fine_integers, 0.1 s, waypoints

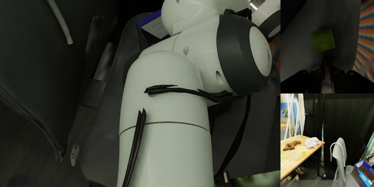R 583 -332 -356, -3 11 -99, 85 -52 -8, 10. Camera 0 23 810, 40 -5 -91, -14 -99 -1
58321,-33207,-35575,-26426,-14784,-440,986

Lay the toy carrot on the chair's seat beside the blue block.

58276,-33143,-35548,-26475,-14745,-370,2437
